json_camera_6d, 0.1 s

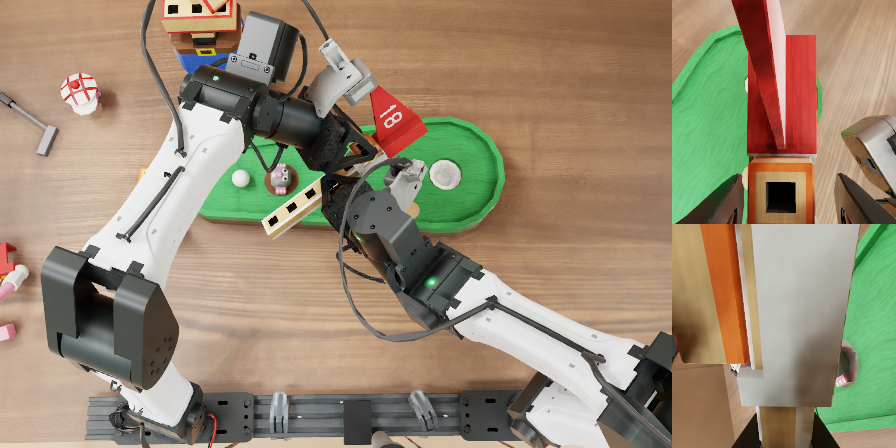R -6 -54 790, -47 -57 67, 44 51 74, 16. L 33 -107 761, 77 15 62, 40 64 -65, 45. Camera 907, -1 -28 -96
{"right": {"position": [-0.006, -0.054, 0.790], "rotation": [0.764, -0.645, -0.011, 0.438, 0.507, 0.742], "gripper": 0.016}, "left": {"position": [0.033, -0.107, 0.761], "rotation": [0.497, -0.754, -0.429, 0.405, 0.639, -0.654], "gripper": 0.045}}

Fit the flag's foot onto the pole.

{"right": {"position": [-0.006, -0.055, 0.787], "rotation": [0.767, -0.641, -0.010, 0.432, 0.505, 0.747], "gripper": 0.003}, "left": {"position": [0.034, -0.107, 0.761], "rotation": [0.504, -0.754, -0.422, 0.411, 0.639, -0.651], "gripper": 0.045}}
